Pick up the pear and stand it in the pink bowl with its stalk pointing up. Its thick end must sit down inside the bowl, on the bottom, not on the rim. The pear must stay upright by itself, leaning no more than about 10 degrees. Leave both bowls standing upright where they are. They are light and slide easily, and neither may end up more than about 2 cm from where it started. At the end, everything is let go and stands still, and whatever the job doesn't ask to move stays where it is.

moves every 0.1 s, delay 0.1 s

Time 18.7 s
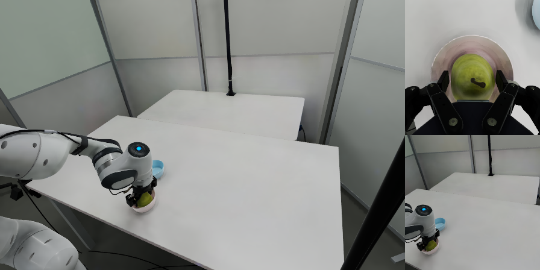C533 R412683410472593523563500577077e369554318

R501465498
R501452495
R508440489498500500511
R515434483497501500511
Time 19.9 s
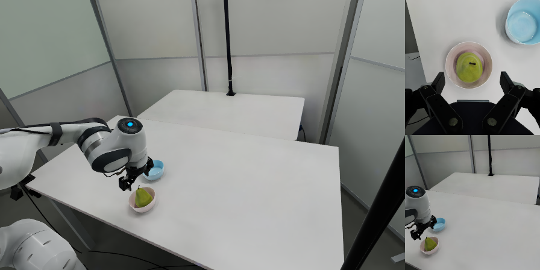C533 R415656408472592527563496578088e359559303

R506499492495501500500
R505499496496501500500
R504500499
R502501501
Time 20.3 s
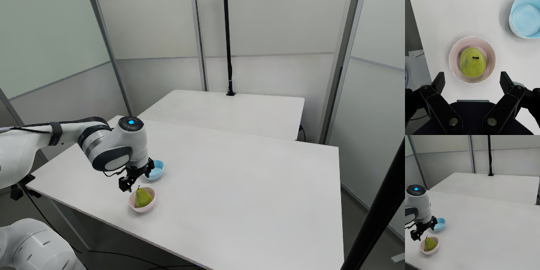C533 R417656405472593524564499577088e359559304

hold
hold
hold
hold
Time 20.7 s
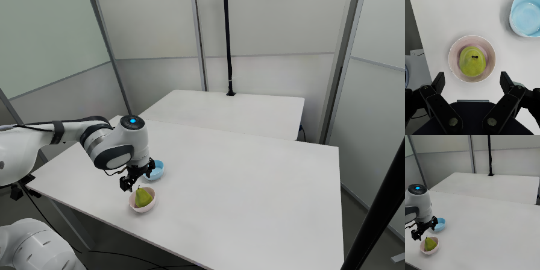C533 R417656406472594522563500577088e360558305

hold
hold
hold
hold
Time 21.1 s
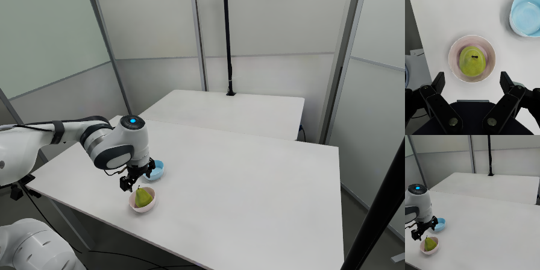C533 R417656406472594522563500577088e360558305

hold
hold
hold
hold
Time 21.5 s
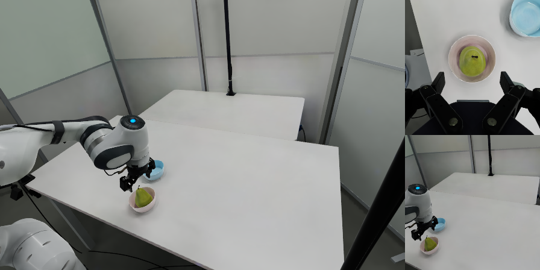C533 R417656406472594522563500577088e360558305

hold
hold
hold
hold
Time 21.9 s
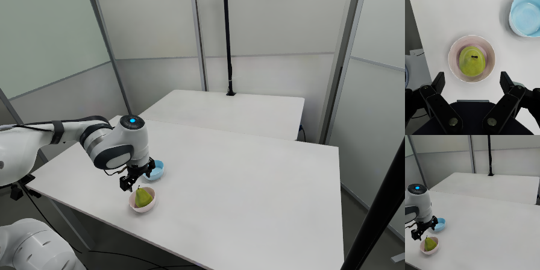C533 R417656406473594523563500577088e360558305

done
